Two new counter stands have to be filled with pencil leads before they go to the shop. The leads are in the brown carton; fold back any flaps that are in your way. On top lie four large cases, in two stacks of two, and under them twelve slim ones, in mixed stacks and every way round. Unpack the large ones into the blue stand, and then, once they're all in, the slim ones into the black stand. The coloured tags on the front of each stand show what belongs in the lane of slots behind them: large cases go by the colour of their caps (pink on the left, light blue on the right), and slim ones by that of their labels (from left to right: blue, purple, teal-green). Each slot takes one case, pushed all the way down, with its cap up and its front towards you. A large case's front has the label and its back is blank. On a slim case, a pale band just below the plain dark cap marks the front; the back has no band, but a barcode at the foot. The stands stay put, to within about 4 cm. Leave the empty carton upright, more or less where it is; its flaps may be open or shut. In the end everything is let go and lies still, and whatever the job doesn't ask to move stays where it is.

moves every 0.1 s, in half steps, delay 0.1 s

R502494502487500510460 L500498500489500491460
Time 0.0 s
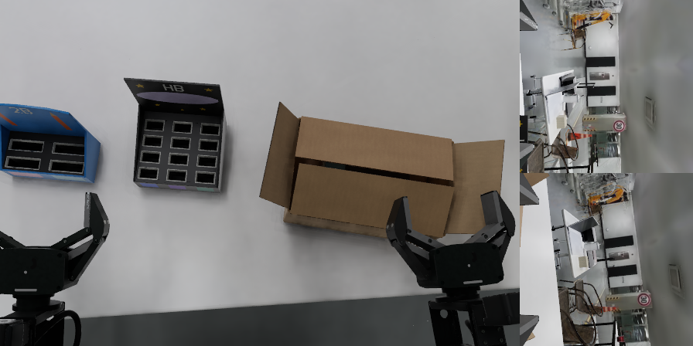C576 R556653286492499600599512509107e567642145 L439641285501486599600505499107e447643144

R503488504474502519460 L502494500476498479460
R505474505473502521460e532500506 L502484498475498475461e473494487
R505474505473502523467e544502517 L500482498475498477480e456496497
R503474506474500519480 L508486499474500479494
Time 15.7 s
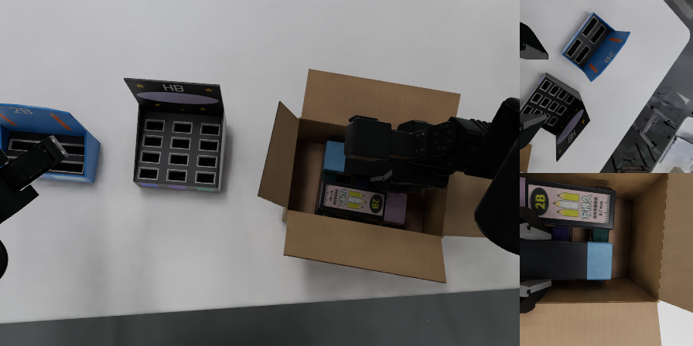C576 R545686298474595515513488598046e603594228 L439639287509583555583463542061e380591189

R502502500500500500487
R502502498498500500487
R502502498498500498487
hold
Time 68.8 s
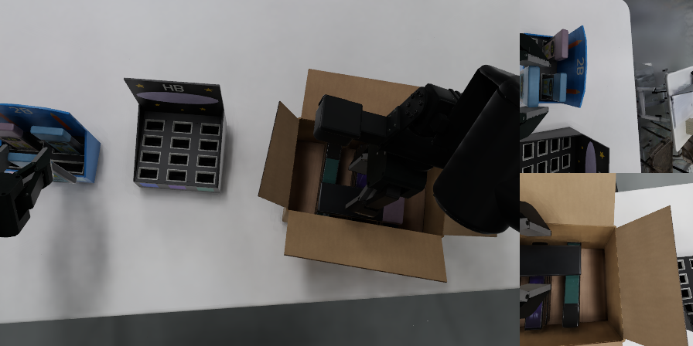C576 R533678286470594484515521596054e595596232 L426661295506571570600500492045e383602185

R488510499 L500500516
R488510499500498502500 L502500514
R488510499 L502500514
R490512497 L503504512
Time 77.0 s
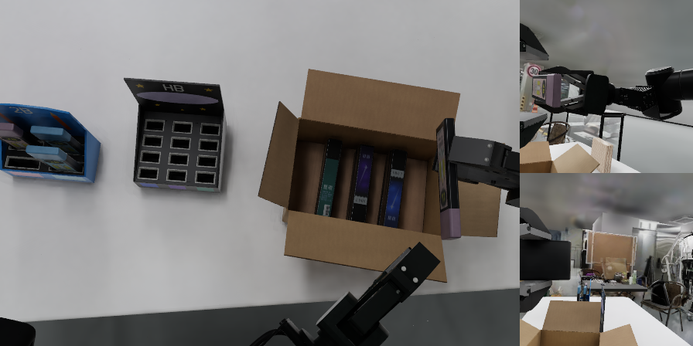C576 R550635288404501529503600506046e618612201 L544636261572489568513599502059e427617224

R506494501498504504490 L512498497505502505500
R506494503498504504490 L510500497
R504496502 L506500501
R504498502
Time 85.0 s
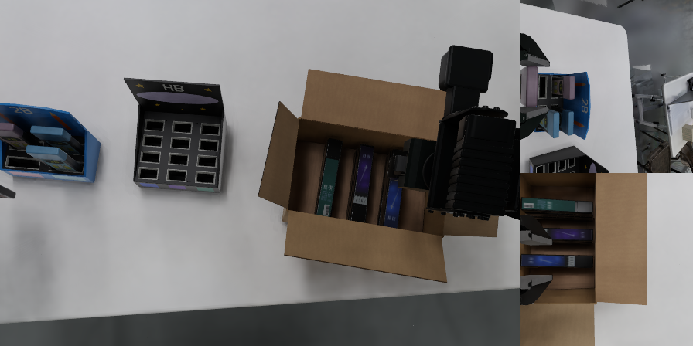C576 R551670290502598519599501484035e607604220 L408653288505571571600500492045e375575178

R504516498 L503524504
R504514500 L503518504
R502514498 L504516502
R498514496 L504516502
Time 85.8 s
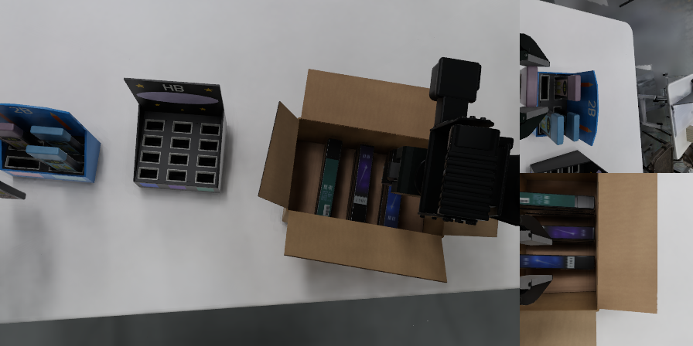C576 R551674290502598519599501484035e607603221 L408660289506571570600500492045e376580179

L504500500
L504500500
L504500500
L504500500
L504500500
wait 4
L501500506
L503500512
L498498516
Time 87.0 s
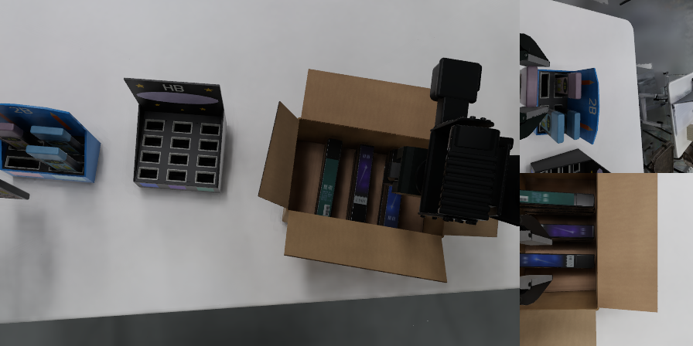C576 R551674290503598519599501484035e607603221 L409661290507571570600499491045e376582180

L496496518
L498496518
L498496518
L498496518
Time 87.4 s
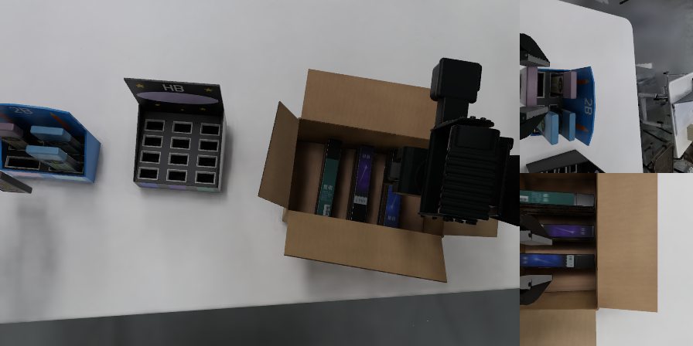C576 R551674290503598519599501484035e607603221 L409661293506571570600500491045e377584182

L496496518504500502490
L496496516
L498496516
L498496518
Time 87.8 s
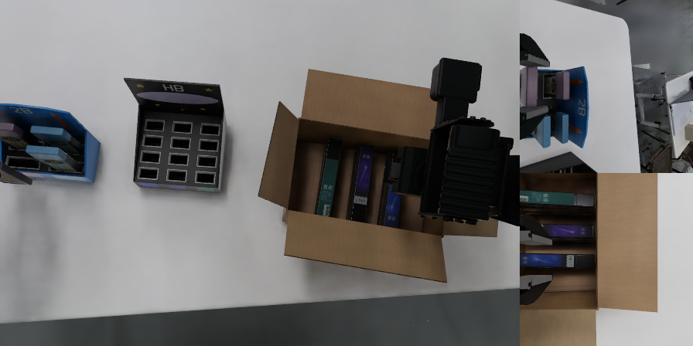C576 R551674290503598519599501484035e607603221 L409661295506570571600501491045e377586183

L498496518
L498496516
L498496516
L496494518
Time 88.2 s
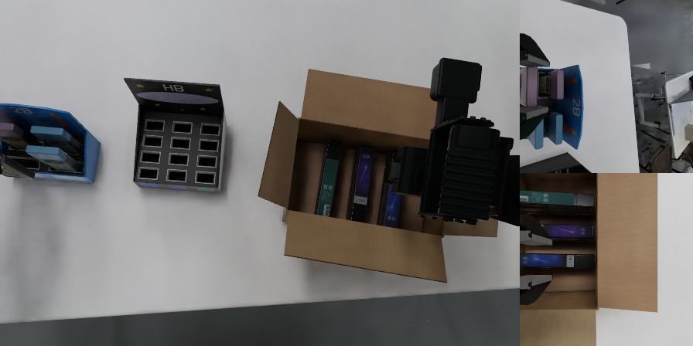C576 R551674290503598519599501484035e607603221 L410661298506570571600501491045e378588185

L496498518
L498500518
L498500514
L497502512
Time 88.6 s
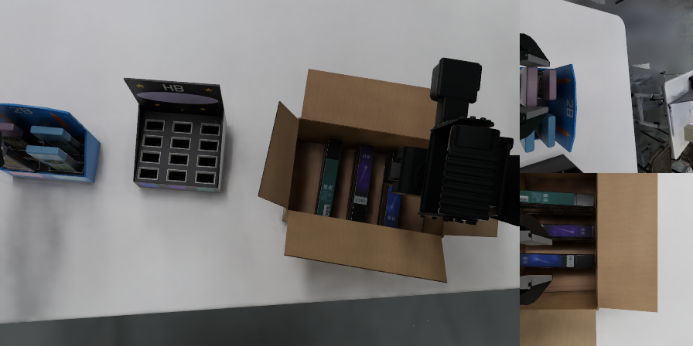C576 R551674290503598519599501484035e607603221 L410662301506570571600501491045e379591187

L495508509
L497508506
L498510504
L496512502
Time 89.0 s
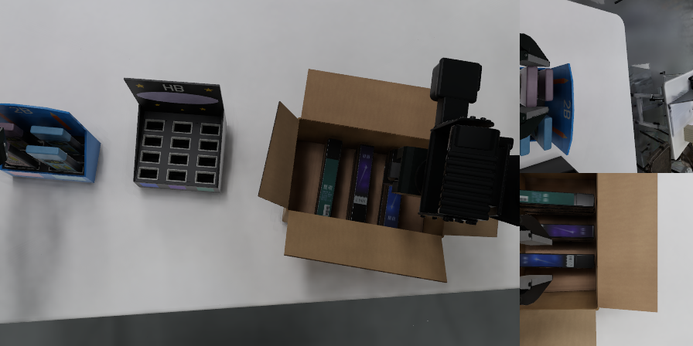C576 R551674290503598519599501484035e607603221 L410663302506570571600501491045e380592188

L496514500
L496516500
L498516500
L498514500
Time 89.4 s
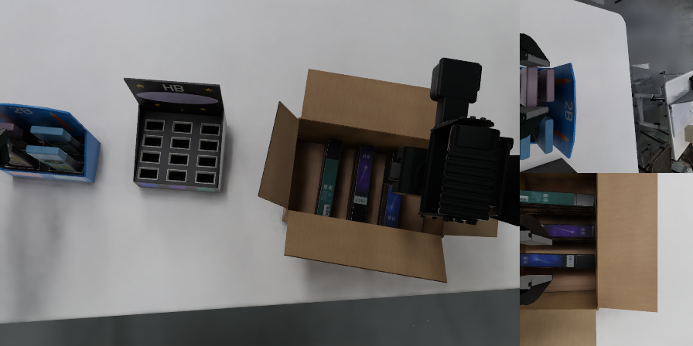C576 R551674290503598519599501484035e607603221 L410666302506570571600501491045e380593188

L498514500
L496516500
L496516500
L496516500
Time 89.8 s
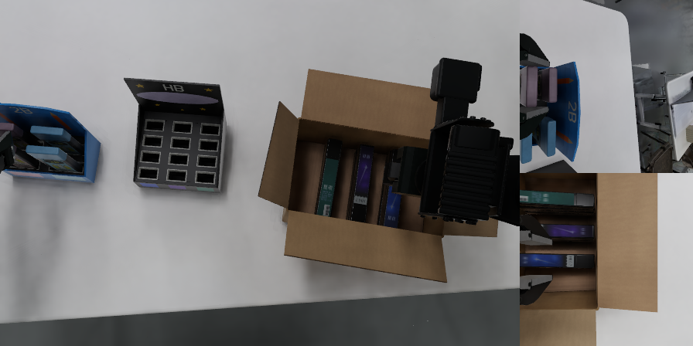C576 R551674290503598519599501484035e607603221 L410669302506570571600501491045e381595188

L498516500
L498514500
L496508500500498500514
L496504500500498500508
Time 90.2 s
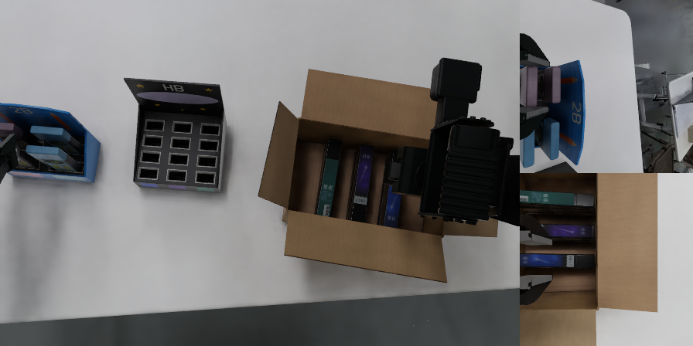C576 R551674290503598519599501484035e607603221 L410671302506570572600500491046e382596189

L496502500500498500505
L496502500
L496502500
L496502500
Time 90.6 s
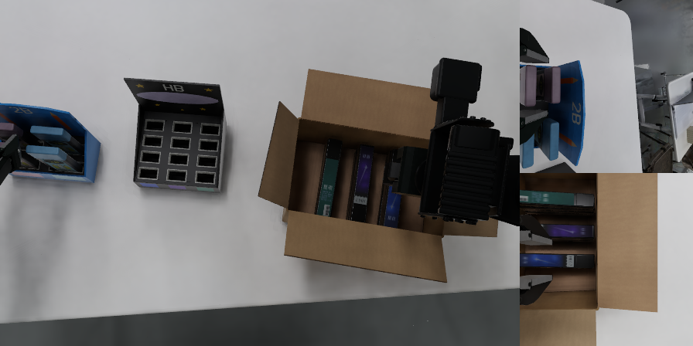C576 R551674290503598519599501484035e607603221 L410671302506569572600501492053e382596188

hold
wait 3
R498506498
R498512498
R498516496498502498500
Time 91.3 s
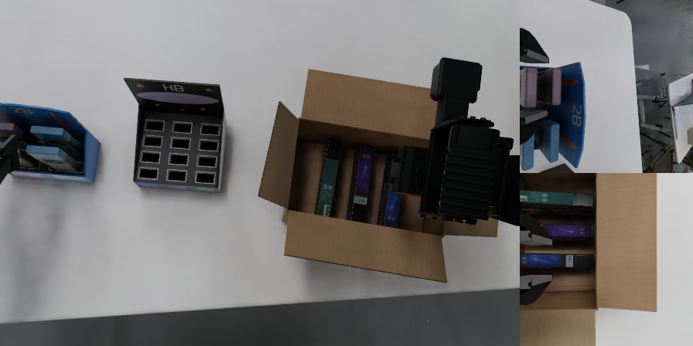C576 R551675290503598519599501483035e607603221 L409671302505570572600500492053e382596188

R498516496
R497516496
R497516496
R497516494
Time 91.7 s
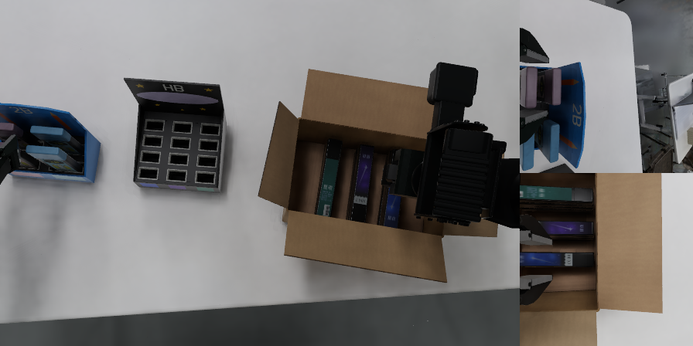C576 R552678290504598519598499482035e606604221 L409671302505570572600501492053e382596188

R497516496
R497516496
R497516496
R497518494500502500500e502498500
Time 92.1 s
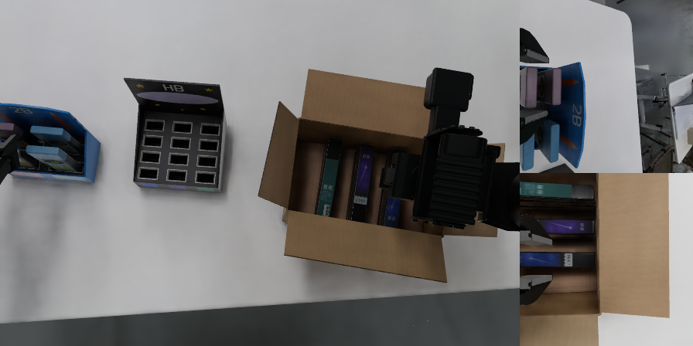C576 R551681289504598519598499482035e606604221 L409671302505570572600501492053e382596188

R497516496e502498500
R498512496
R498514498
R498516496
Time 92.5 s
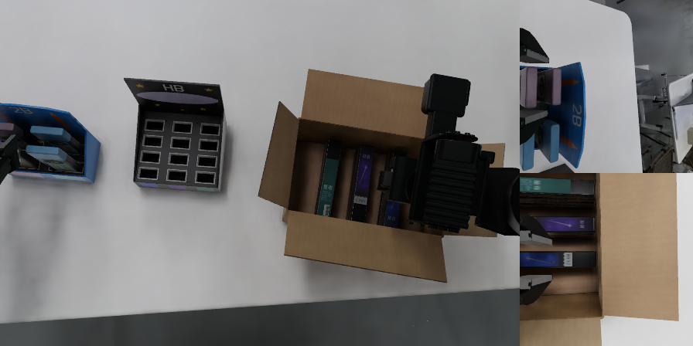C576 R552683289504598519598499481035e605605221 L409671302505570572600501492053e382596188

R497516496
R496516498
R496516498
R497516496
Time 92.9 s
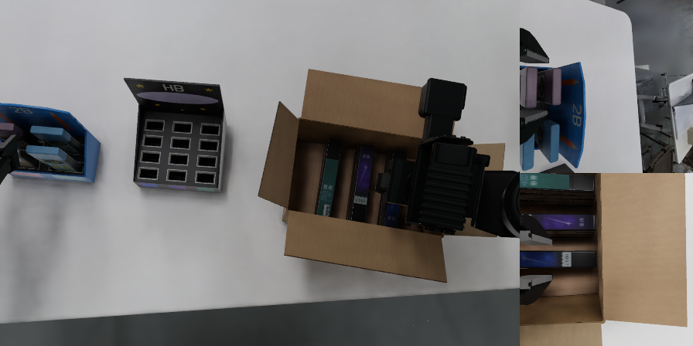C576 R552686289504598519598499481035e605606221 L409671302505570572600501492053e382596188

R497518496
R497518496
R498516498
R498516498
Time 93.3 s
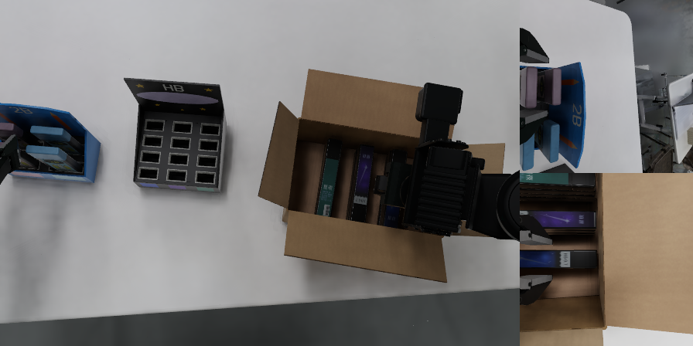C576 R552689289504598519598499481035e604606221 L409671302505570572600501492053e382596188

R497516496
R497510496500500502475
R496506498500500502475
R498502498498500500484
